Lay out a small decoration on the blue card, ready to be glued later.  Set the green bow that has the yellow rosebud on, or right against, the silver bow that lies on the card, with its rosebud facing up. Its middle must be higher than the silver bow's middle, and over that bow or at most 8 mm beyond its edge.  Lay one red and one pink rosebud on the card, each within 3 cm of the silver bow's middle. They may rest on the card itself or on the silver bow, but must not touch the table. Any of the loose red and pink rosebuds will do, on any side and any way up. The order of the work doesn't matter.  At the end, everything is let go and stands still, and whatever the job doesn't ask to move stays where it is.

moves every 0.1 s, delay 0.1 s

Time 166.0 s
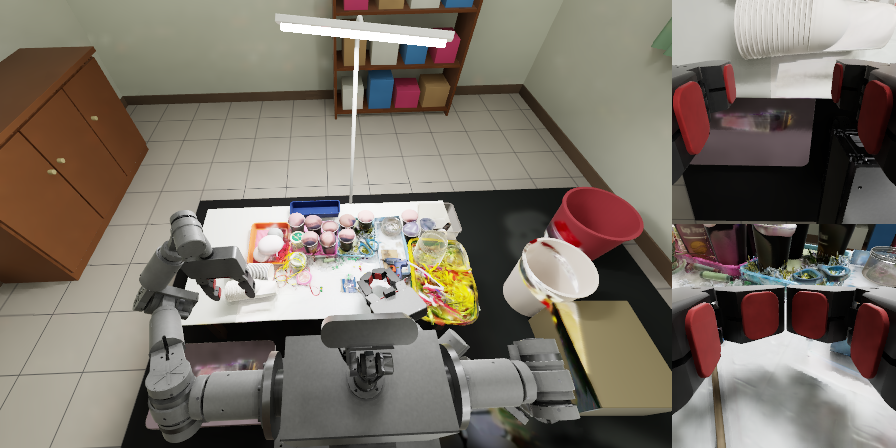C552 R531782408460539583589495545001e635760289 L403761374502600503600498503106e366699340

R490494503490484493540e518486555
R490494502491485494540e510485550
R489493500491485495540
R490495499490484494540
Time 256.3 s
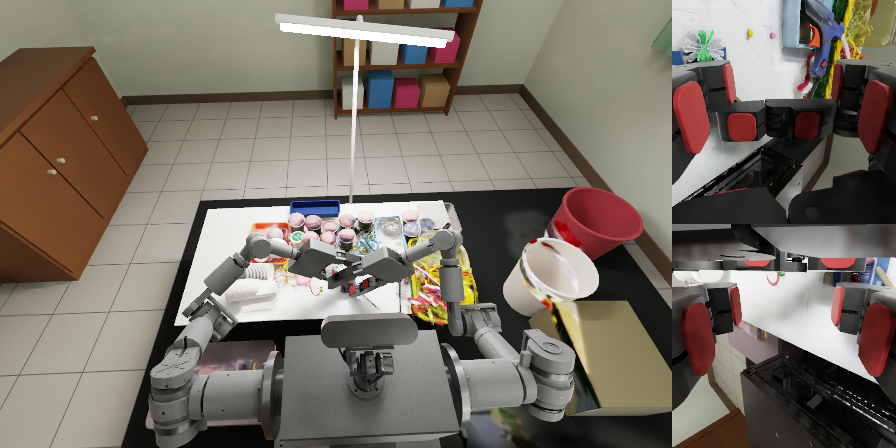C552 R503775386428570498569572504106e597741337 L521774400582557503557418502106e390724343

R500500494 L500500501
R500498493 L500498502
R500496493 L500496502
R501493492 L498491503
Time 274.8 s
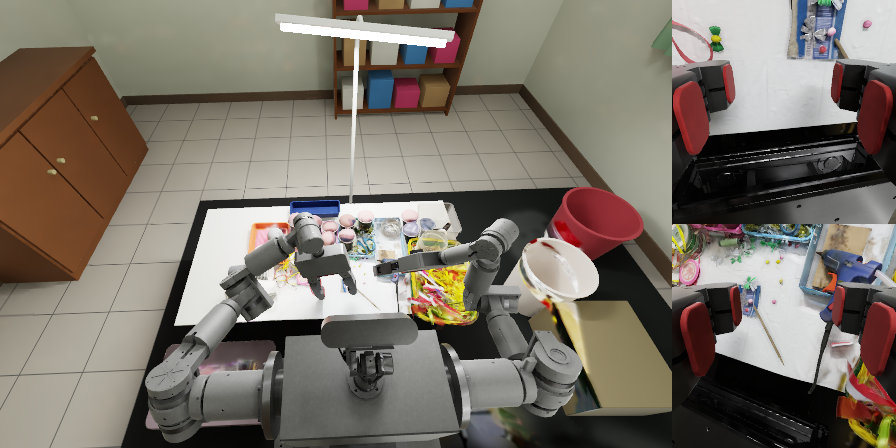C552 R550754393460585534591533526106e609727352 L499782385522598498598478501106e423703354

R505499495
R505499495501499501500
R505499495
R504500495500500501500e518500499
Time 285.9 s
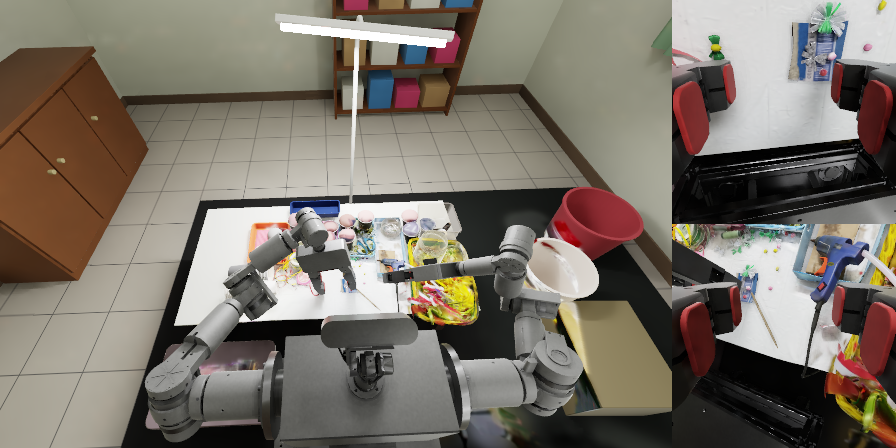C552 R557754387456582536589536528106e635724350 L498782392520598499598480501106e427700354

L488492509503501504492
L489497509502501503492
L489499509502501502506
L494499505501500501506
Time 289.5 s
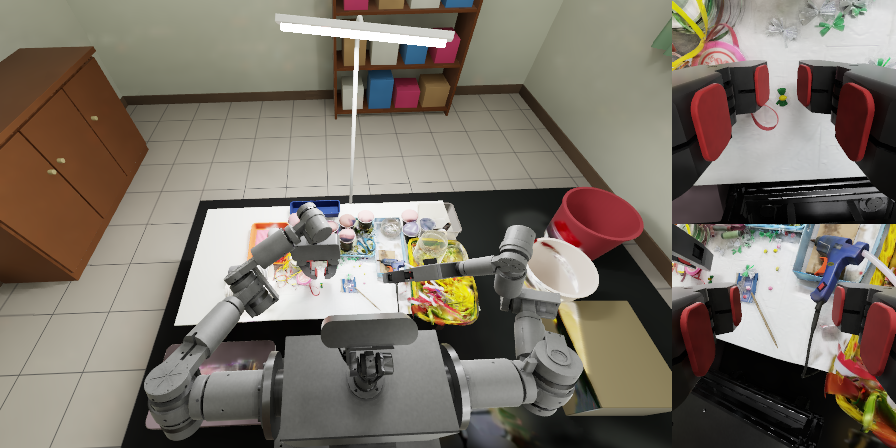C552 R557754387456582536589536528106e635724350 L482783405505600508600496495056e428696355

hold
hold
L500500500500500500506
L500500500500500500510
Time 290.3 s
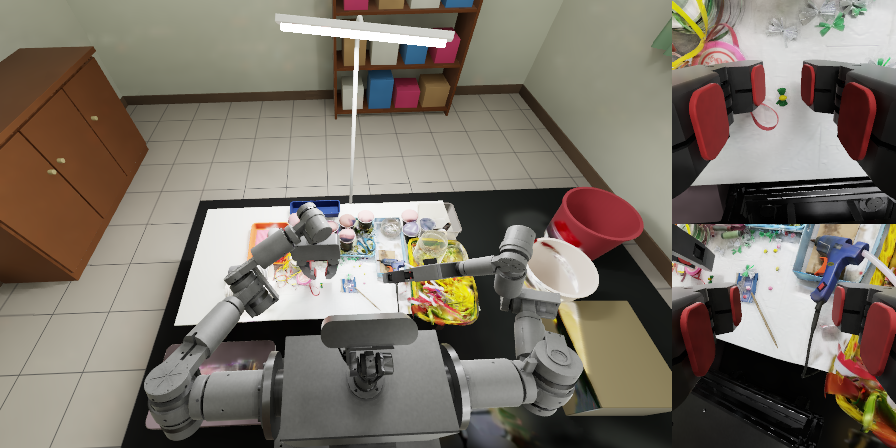C552 R557754387456582536589536528106e635724350 L482783405505600508600496495056e428696355

hold
hold
L500500500500500500508
L500500500500500500505
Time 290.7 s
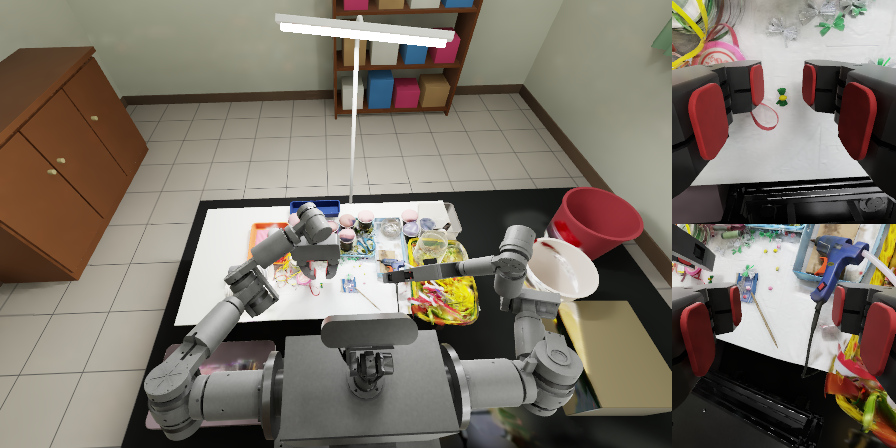C552 R557754387456582536589536528106e635724350 L482783405505600508600496495056e428696355

hold
hold
L501500500500500500510
hold
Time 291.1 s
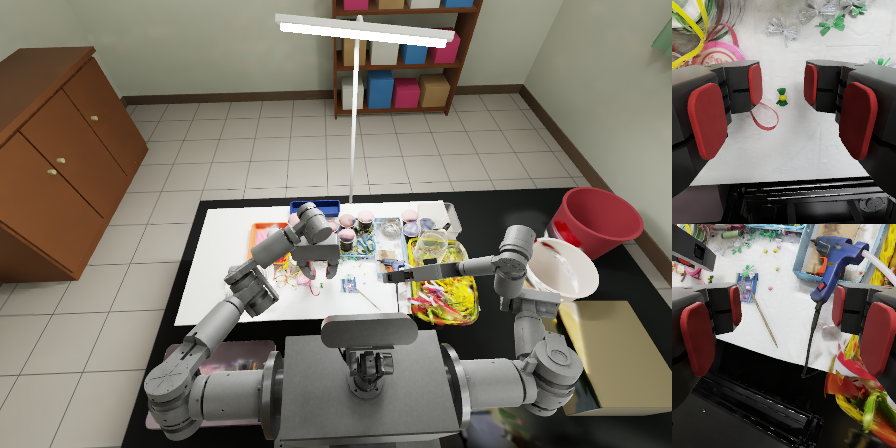C552 R557754387456582536589536528106e635724350 L482783405505600508600496495055e428696355

hold
L499500500500500500506
L500500500500500500510
hold
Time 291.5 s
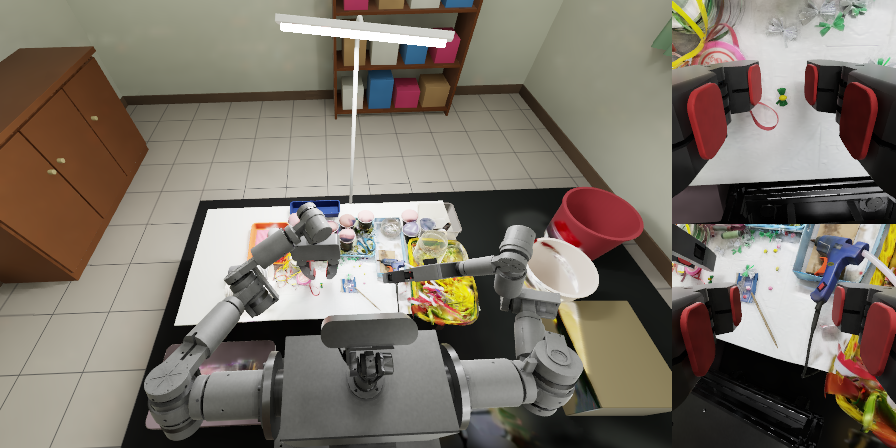C552 R557754387456582536589536528106e635724350 L482783405505600508600496495053e428696355

hold
L500500500500500500509
L500500500500500500507
hold
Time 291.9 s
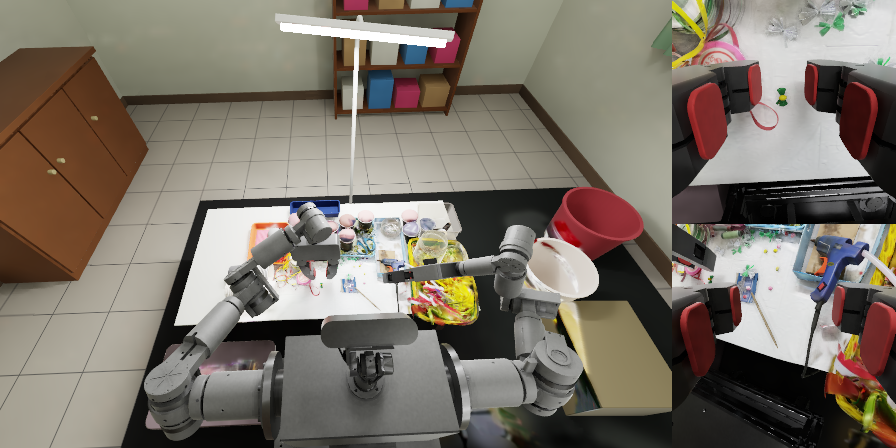C552 R557754387456582536589536528106e635724350 L482783405505600508600496495050e428696355

hold
L500500500500500500509
L500500500500500500505
hold
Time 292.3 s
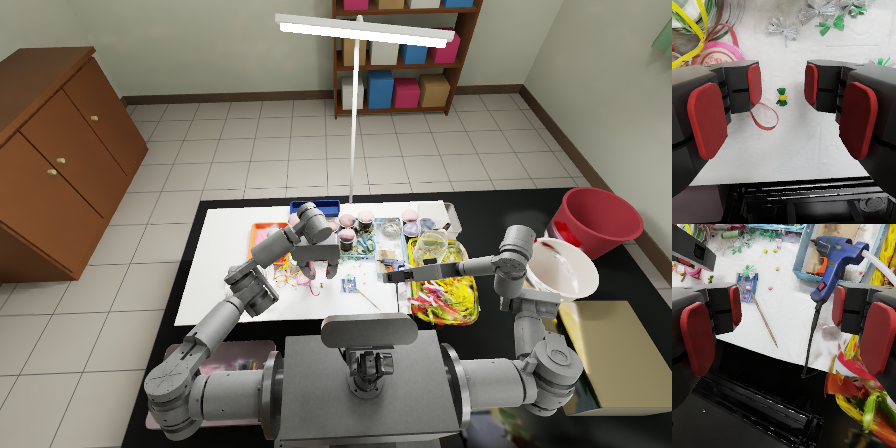C552 R557754387456582536589536528106e635724350 L482783405505600508600496495046e428696355

hold
L500500500500500500511
hold
hold
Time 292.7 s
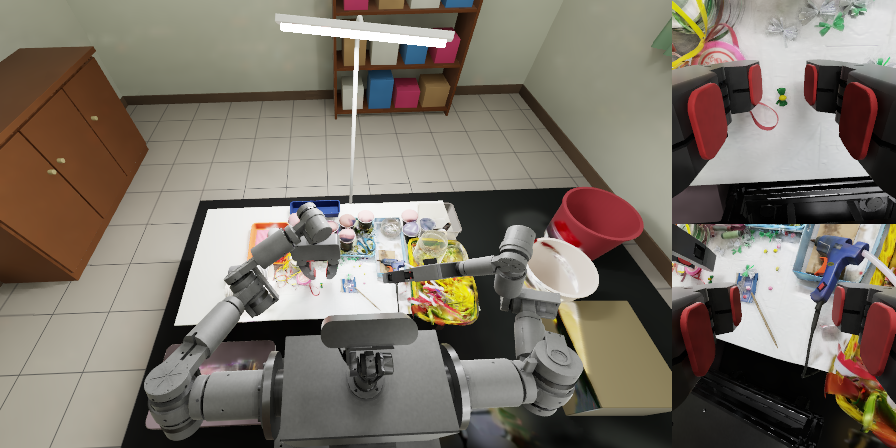C552 R557754387456582536589536528106e635724350 L482783405505600508600496495042e428696355

L500500500500500500507
L500500500500500500508
hold
hold
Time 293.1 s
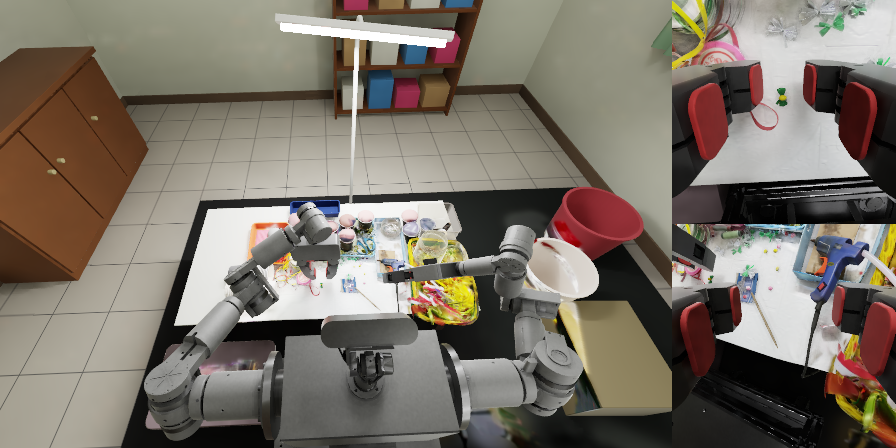C552 R557754387456582536589536528106e635724350 L482783405505600508600496495039e428696355

L500500500500500500509
L500500500500500500506
hold
hold
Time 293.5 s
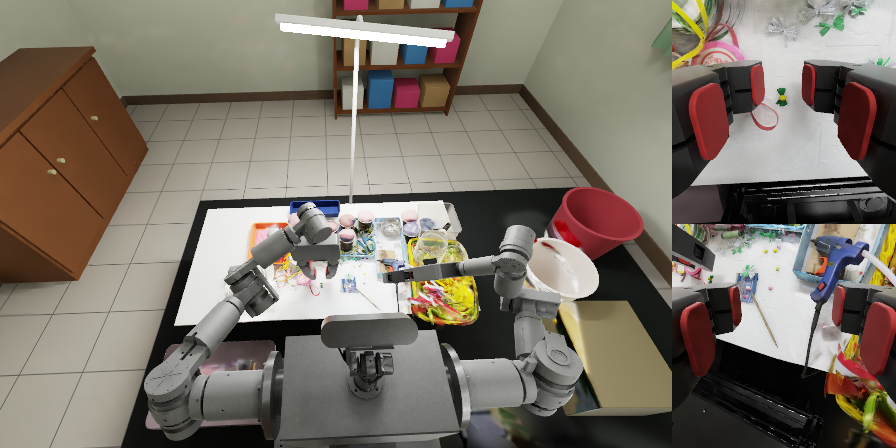C552 R557754387456582536589536528106e635724350 L482783405505600508600495495037e428696355

L500500500500500500510
hold
hold
L500500500500500500506
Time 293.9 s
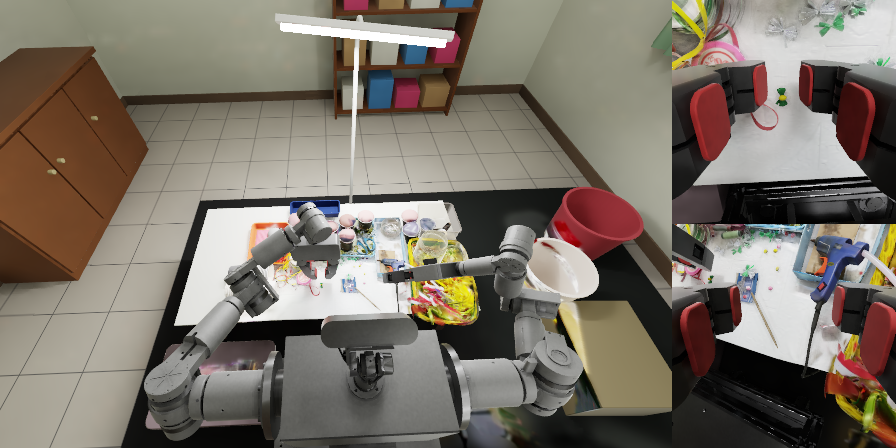C552 R557754387456582536589536528106e635724350 L482783405505600508600495495041e428696355

L500500500500500500510
hold
hold
L500500500500500500509
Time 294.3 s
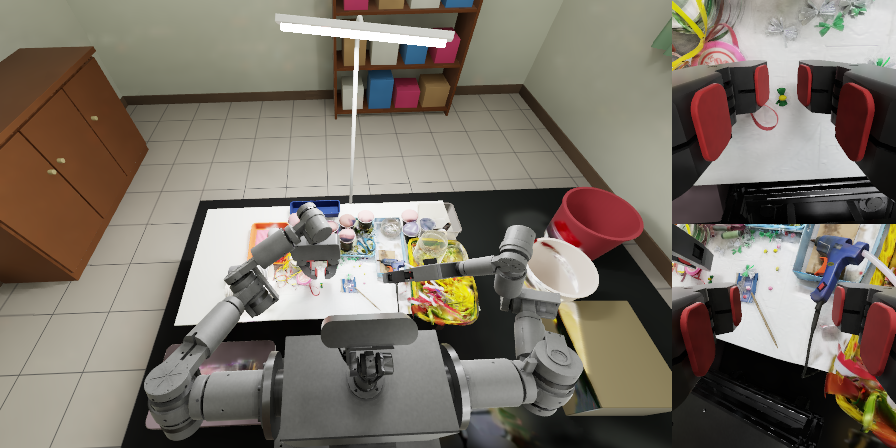C552 R557754387456582536589536528106e635724350 L482783405505600508600495495048e428696355

L500500500500500500507
hold
hold
L500500500500500500508
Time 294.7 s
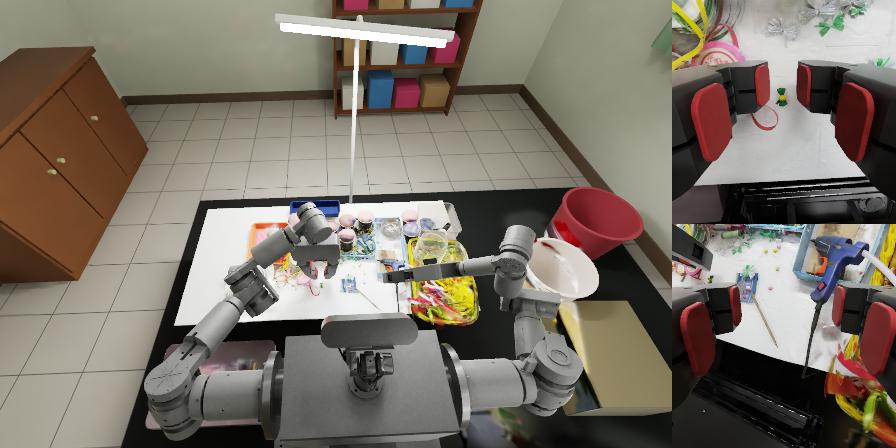C552 R557754387456582536589536528106e635724350 L482783405505600508600495495052e428696355

hold
hold
hold
L500500500500500500512
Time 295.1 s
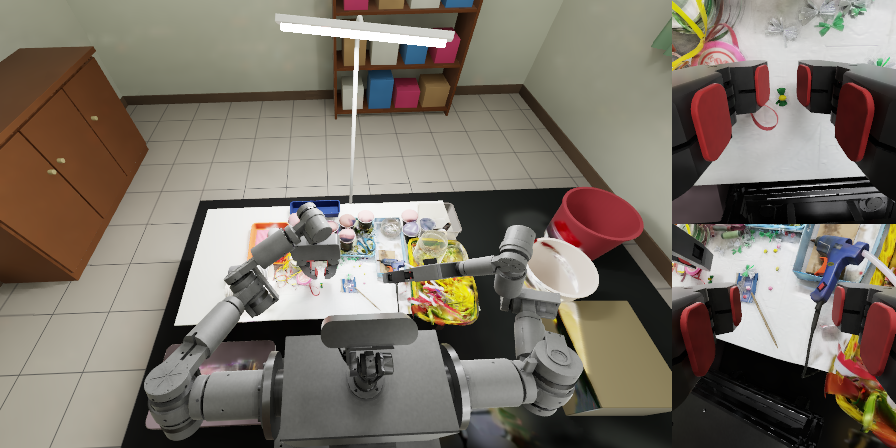C552 R557754387456582536589536528106e635724350 L482783405505600508600495495054e428696355

hold
hold
L500500500500500500505
L500500500500500500510
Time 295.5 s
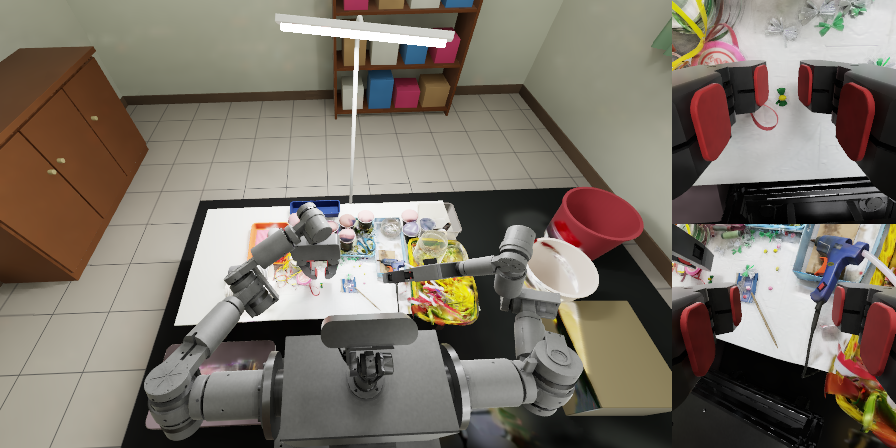C552 R557754387456582536589536528106e635724350 L482783405505600508600495495056e428696355

hold
hold
L500500500500500500507
L500500500500500500508
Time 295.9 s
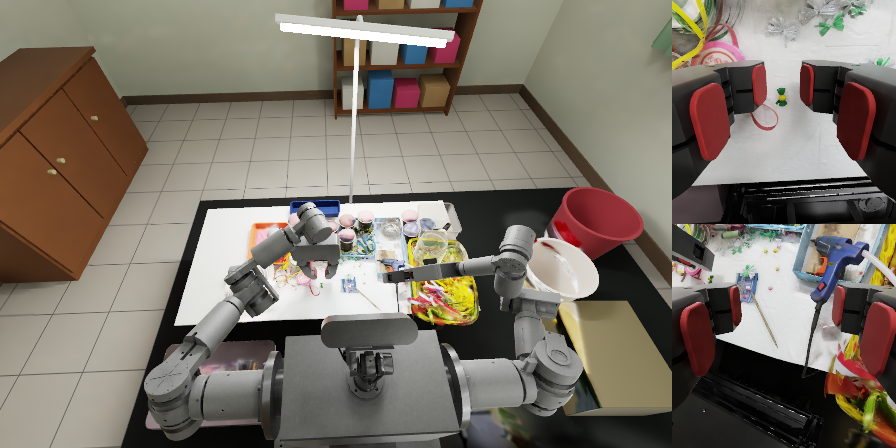C552 R557754387456582536589536528106e635724350 L482783405505600508600495495056e428696355

hold
hold
L500500500500500500509
L500500500500500500505
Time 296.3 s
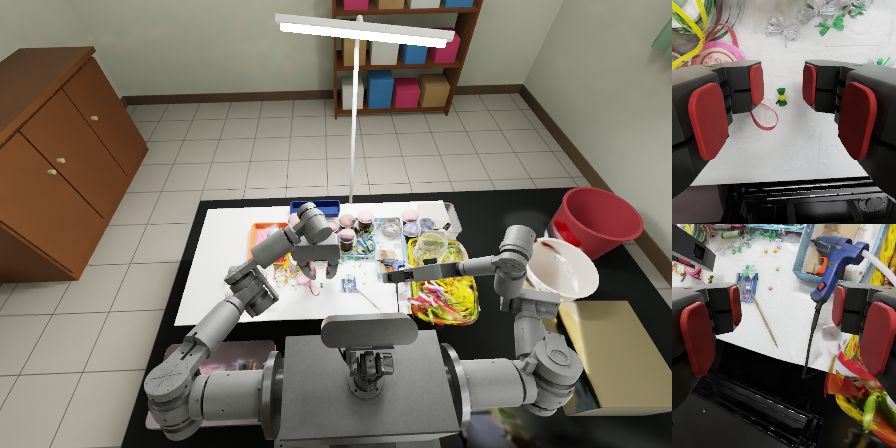C552 R557754387456582536589536528106e635724350 L482783405505600508600495495055e428696355

hold
hold
L500500500500500500510
hold
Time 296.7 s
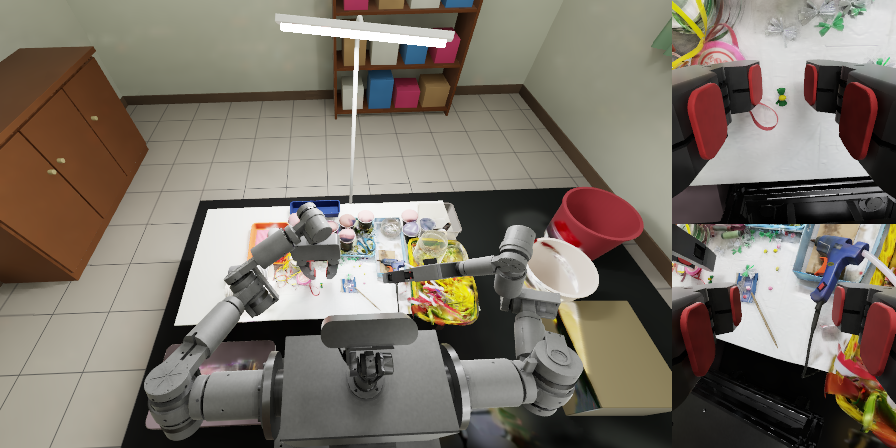C552 R557754387456582536589536528106e635724350 L482783405505600508600495495055e428696355

hold
L500500500500500500506
L500500500500500500510
hold
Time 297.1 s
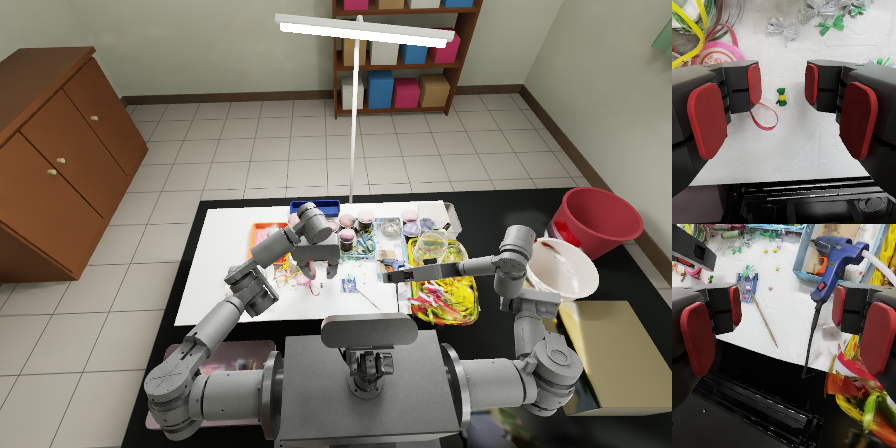C552 R557754387456582536589536528106e635724350 L482783405505600508600495495053e428696355

hold
L500500500500500500509
L500500500500500500507
hold
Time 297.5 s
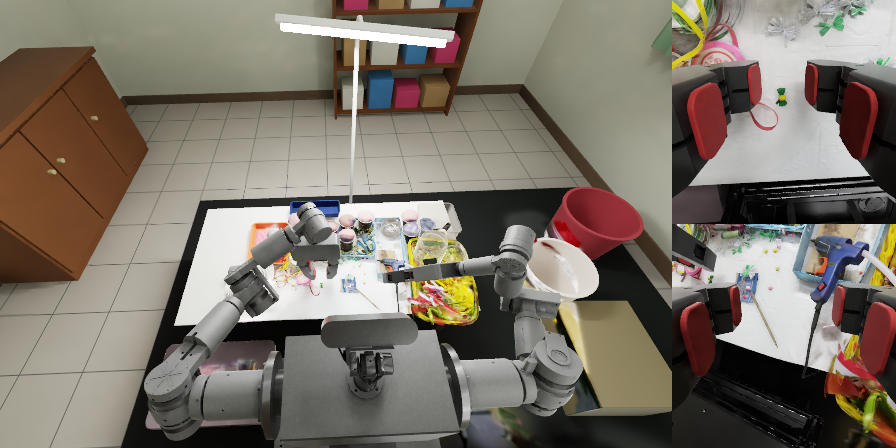C552 R557754387456582536589536528106e635724350 L482783405505600508600495495051e428696355

L500501499500500500495
L500501498
L500501498500500500513
L499502498
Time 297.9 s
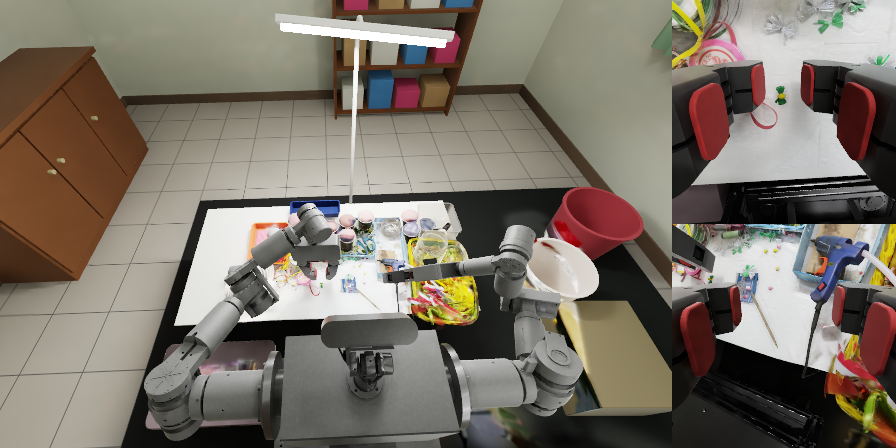C552 R557754387456582536589536528106e635724350 L482783404505600508600495495039e428697355

L499502498
L500502498500500500512
hold
L500501498
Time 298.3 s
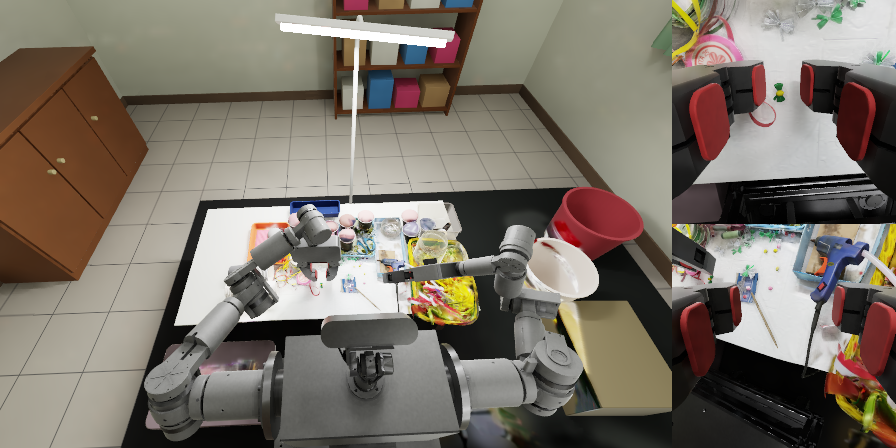C552 R557754387456582536589536528106e635724350 L483784403506600507600495495036e428698355

L499501498500500500505
L499502498500500500511
L500502499
L500502499500500500495
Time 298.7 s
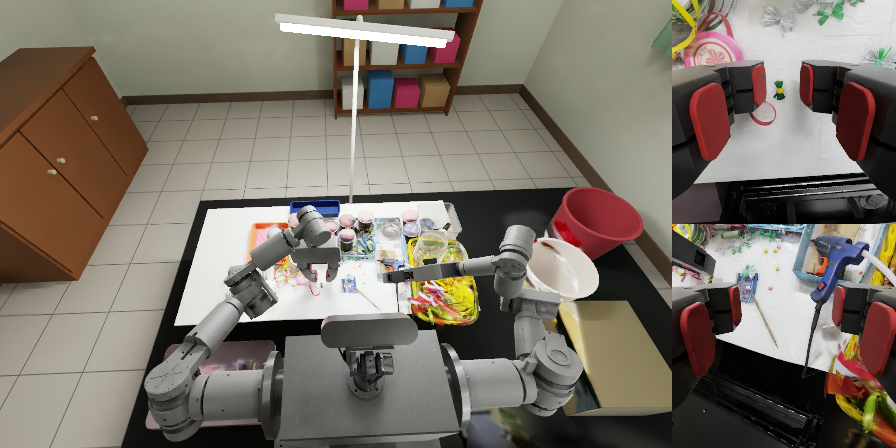C552 R557754387456582536589536528106e635724350 L483784403506600507600495495033e427699355

hold
L500502500500499500516
L500503500
L500503499
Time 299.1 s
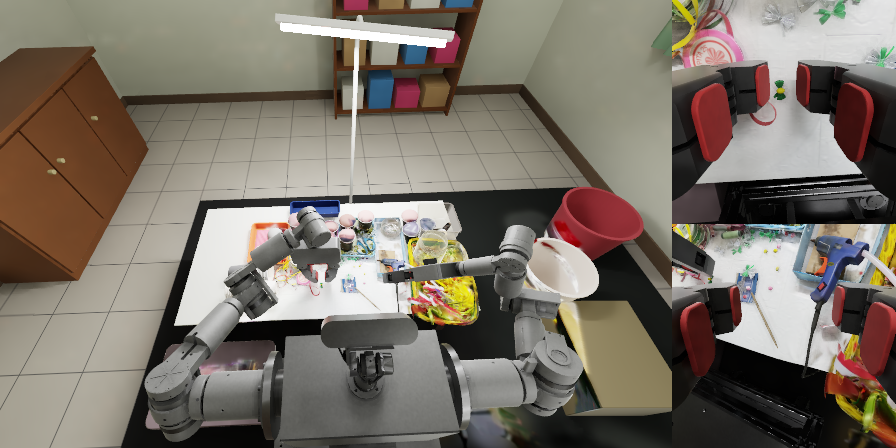C552 R557754387456582536589536528106e635724350 L482785402505600507600495495020e427699354

L500502499500500500510
L500502500
L500502500
L500502499500500500511
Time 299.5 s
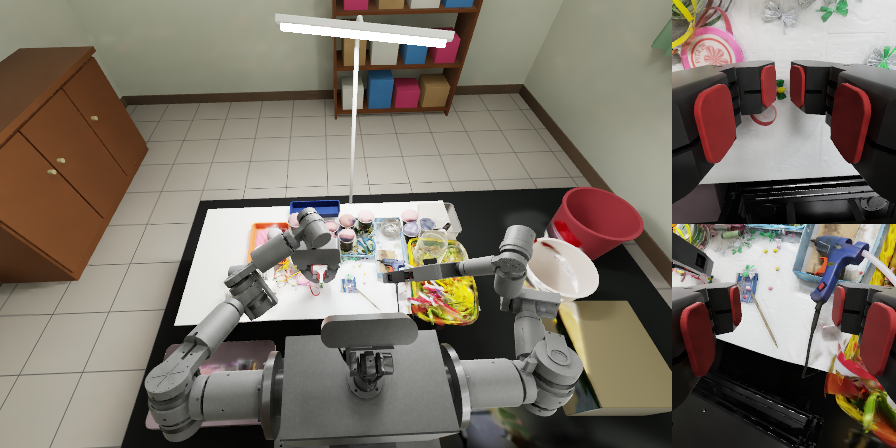C552 R557754387456582536589536528106e635724350 L482786402505600507600495495037e427700354

L500503499500500500511
L500503500
L500502500501500500505
L500502500501500500511
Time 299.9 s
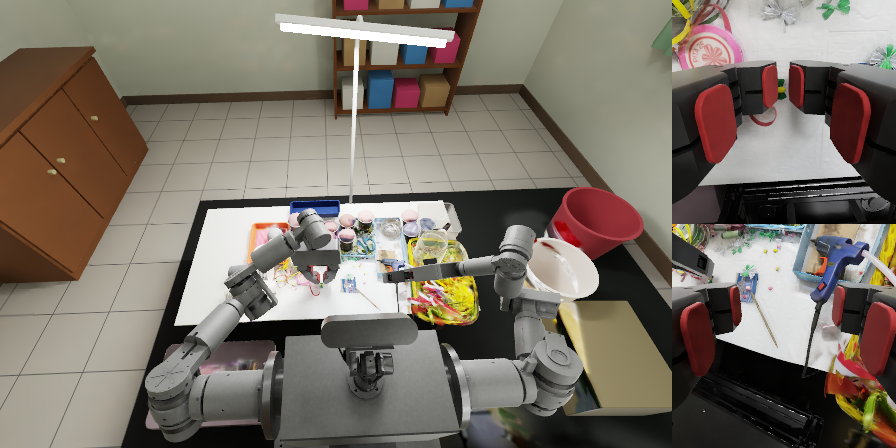C552 R557754387456582536589536528106e635724350 L483787402505600508600495495044e427701354

L499502500500500500494
L500502500500500500495
L500502499500500500511
L500503499500500500509
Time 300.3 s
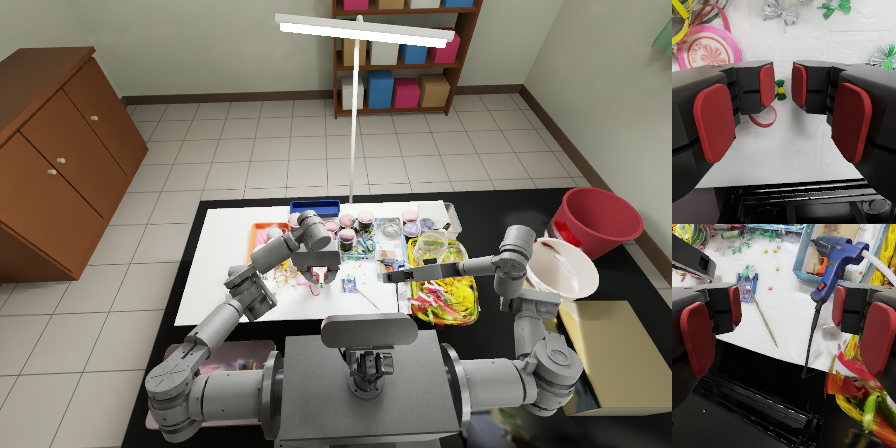C552 R557754387456582536589536528106e635724350 L482788402505600508600495495040e427702354

L500503500
L500502500500500500506
L500501500500500500513
L500502500
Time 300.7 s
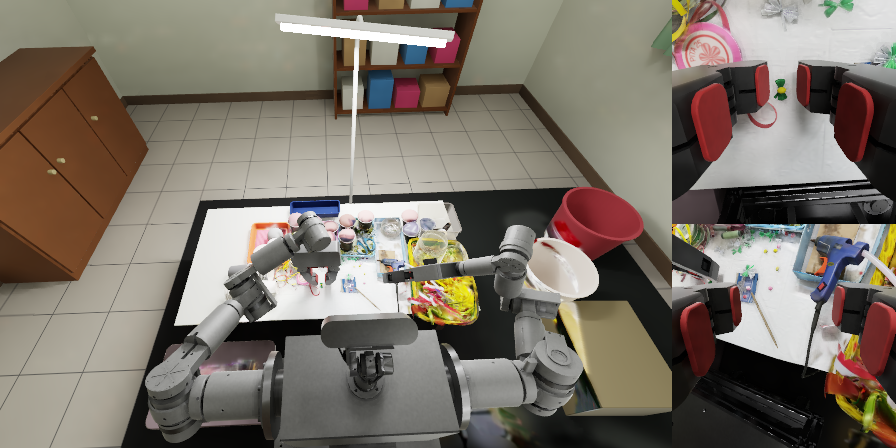C552 R557754387456582536589536528106e635724350 L482788401505600508600495495032e426702354

L500502499500500500505
L500502499500500500512
hold
L500502500
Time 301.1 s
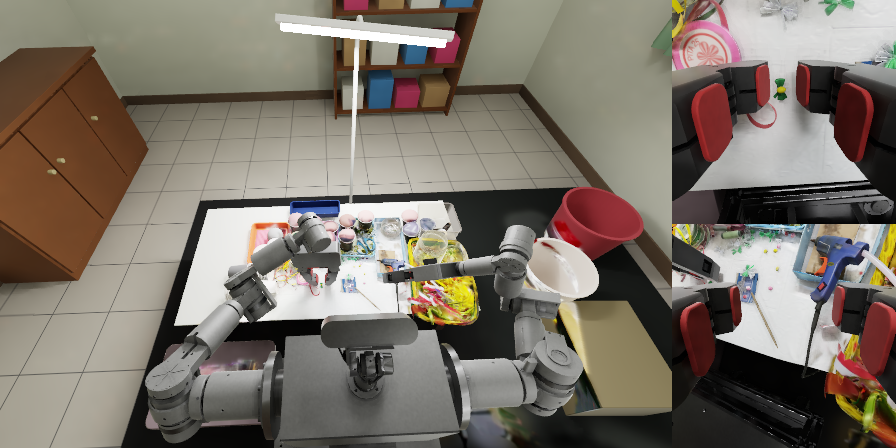C552 R557754387456582536589536528106e635724350 L482789401505600507600495495022e426703354

L500502500500500500511
L500501500500500500511
L500501500
L500502500500500500505
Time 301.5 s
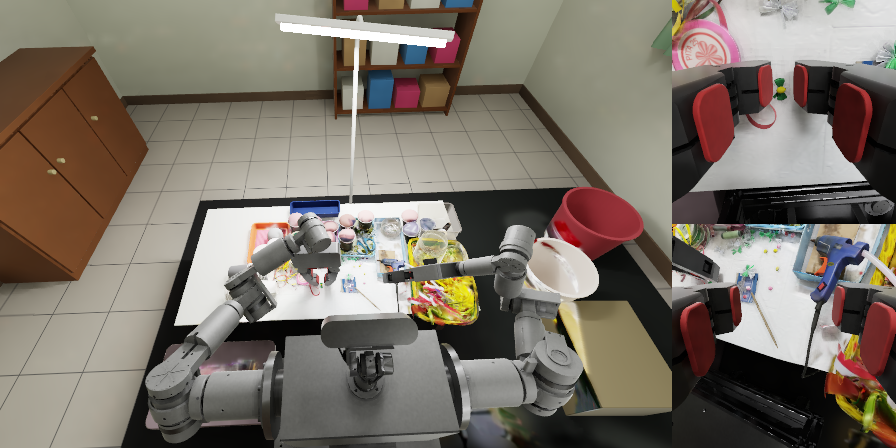C552 R557754387456582536589536528106e635724350 L482790401505600507600495495017e426703354

L500502500500500500517
L500502499
L500502499
L500503500500500500518
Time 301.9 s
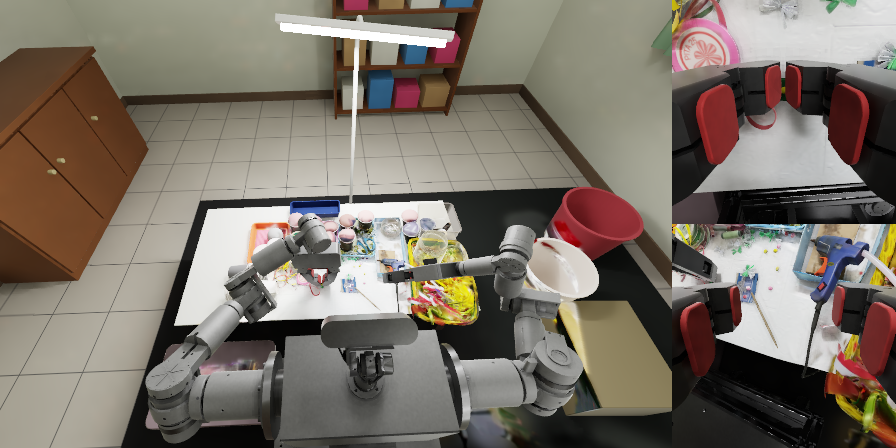C552 R557754387456582536589536528106e635724350 L482791401505600507600495495040e426704354

L500502500
L500502500
L500502499500500500511
L500502499
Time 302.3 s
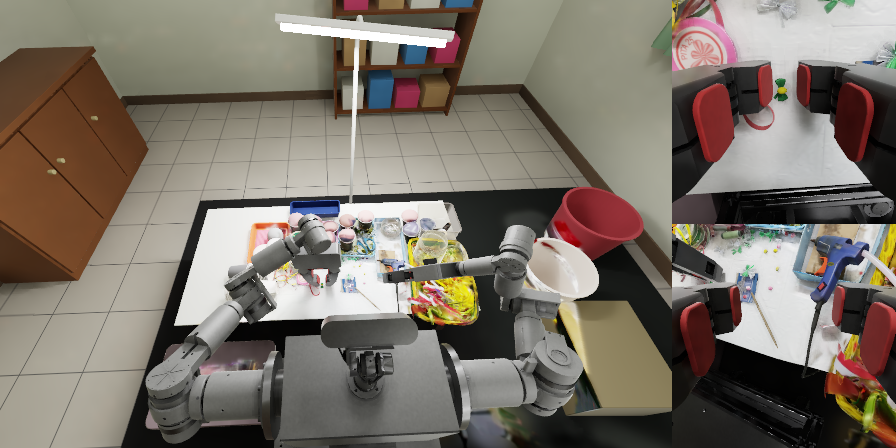C552 R557754387456582536589536528106e635724350 L483791401505600508600495495030e426704354

L500503500
L499503500
L499501500
L499503499
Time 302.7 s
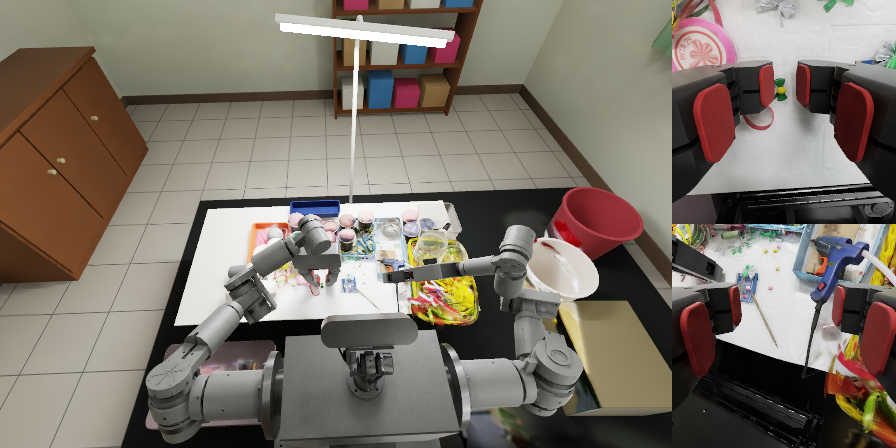C552 R557754387456582536589536528106e635724350 L483791401506600508600495495035e426704354

L500502499
L498504498
L499502500
L500500500
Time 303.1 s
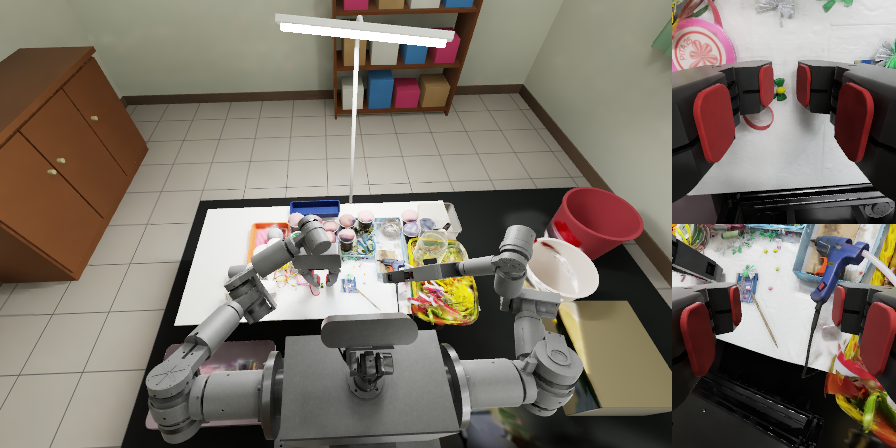C552 R557754387456582536589536528106e635724350 L483791401506600508600495495034e426704354

hold
hold
hold
hold
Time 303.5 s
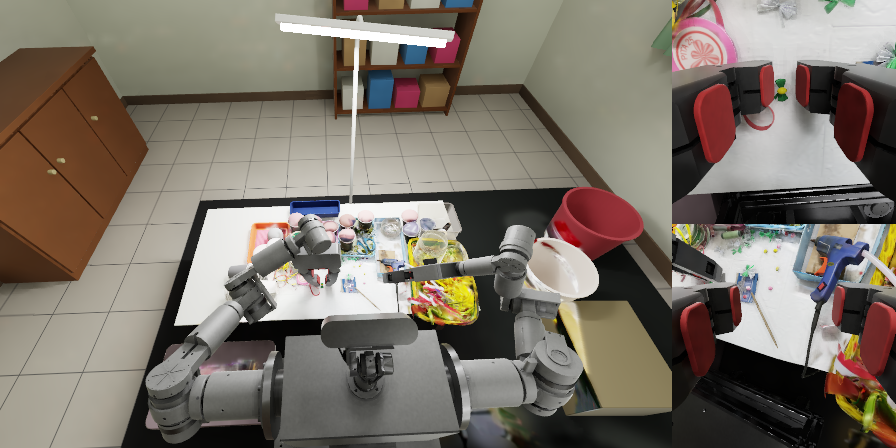C552 R557754387456582536589536528106e635724350 L483791401506600508600495495033e426704354

hold
hold
hold
hold
